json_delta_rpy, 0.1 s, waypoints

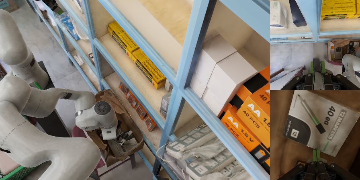R 248 -57 -348, 8 -4 -100, -91 -41 -6, 0. L 225 302 262, 37 4 -93, 11 -99 0, 17. Camera 98 -555 1050, 24 43 -87, 87 -49 0

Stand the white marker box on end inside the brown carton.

{"right": {"position": {"x": 1.9, "y": -3.1, "z": -8.0}, "rotation": {"roll": -0.4, "pitch": 0.3, "yaw": 0.7}, "grip": 0.01}, "left": {"position": {"x": 0.0, "y": -0.8, "z": 0.5}, "rotation": {"roll": 0.0, "pitch": -0.2, "yaw": 0.0}}}
